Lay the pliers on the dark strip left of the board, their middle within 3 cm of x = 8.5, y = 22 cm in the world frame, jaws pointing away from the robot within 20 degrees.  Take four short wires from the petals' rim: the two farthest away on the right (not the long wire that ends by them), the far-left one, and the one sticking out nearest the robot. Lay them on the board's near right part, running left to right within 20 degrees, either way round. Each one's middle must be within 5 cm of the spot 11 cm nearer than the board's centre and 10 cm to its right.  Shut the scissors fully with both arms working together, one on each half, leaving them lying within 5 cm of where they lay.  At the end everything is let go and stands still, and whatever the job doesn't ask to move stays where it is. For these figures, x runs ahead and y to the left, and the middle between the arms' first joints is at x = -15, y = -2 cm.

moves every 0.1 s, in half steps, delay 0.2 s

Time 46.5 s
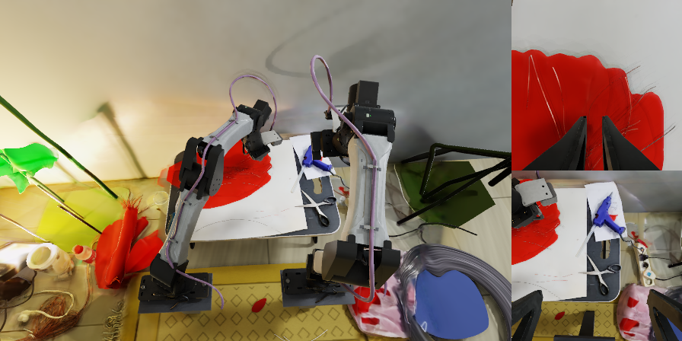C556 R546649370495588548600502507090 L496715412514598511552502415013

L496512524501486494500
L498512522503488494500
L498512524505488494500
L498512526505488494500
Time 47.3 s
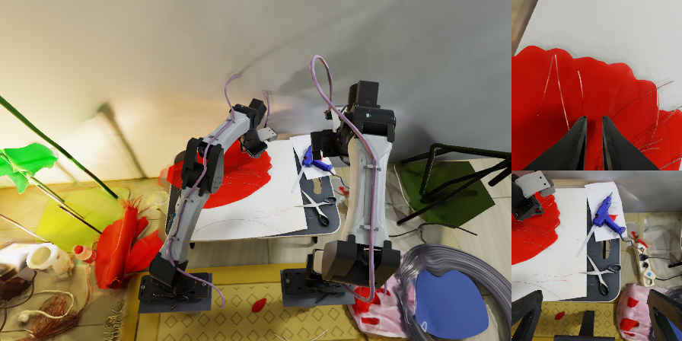C556 R546649370495588548600502507090 L494719416515598511561500421013

L500504518504496496500
L501504516504496496500
L501502516504498496500
L501498516504498496500
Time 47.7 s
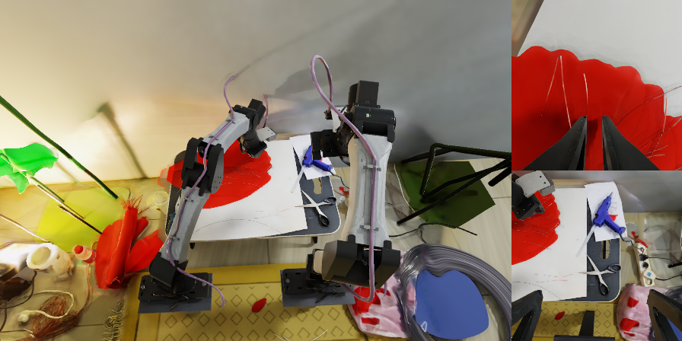C556 R546649370495588548600502507090 L494720417515598511563499422013

L501500514
L501498512
L501498506
L502498502
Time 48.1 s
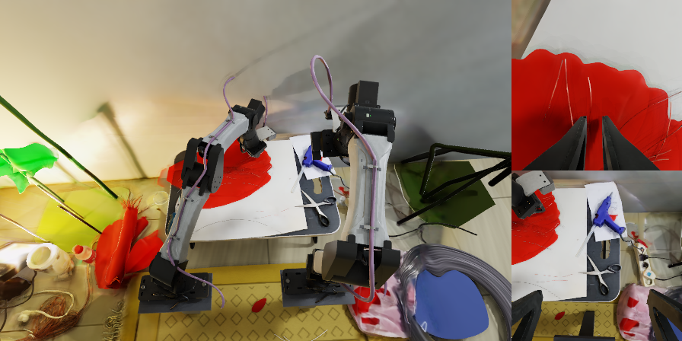C556 R546649370495588548600502507090 L494720418516598513563499423013

hold
hold
hold
hold
